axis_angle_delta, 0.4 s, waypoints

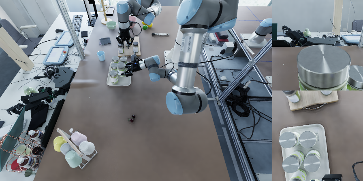R 488 193 306, 0 0 -100, -99 13 0, 36. L 523 307 145, 91 1 -42, 1 -100 -1, 66. Camera 363 1110 1018, 3 -57 -82, -100 -4 -1

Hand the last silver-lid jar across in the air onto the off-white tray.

right position: -1.0 -1.4 0.9; rotation: -0.02 0.00 1.00 13.2; gripper: 3.6
left position: 0.0 -0.2 -3.1; rotation: -0.92 -0.29 -0.27 0.2; gripper: 2.6
